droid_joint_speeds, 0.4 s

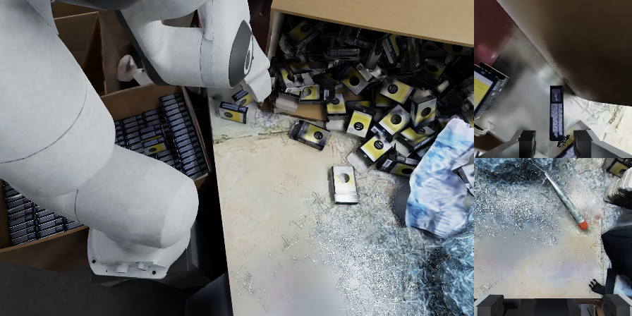R joints -1 -37 0 -160 -1 120 44, 322 -186 292, -4 -1 -100, 1 -100 1, 78. L joints 62 1 -10 -163 -23 172 89, 225 497 115, 14 9 -99, 49 -87 -1, 30. Camera 153 12 749, 6 41 -91, 99 -14 0

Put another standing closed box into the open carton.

[0.00, 0.00, 0.00, 0.00, 0.00, 0.00, 0.00, 0.00, 0.00, 0.02, -0.01, 0.01, -0.02, 0.02, 0.01, 0.61]
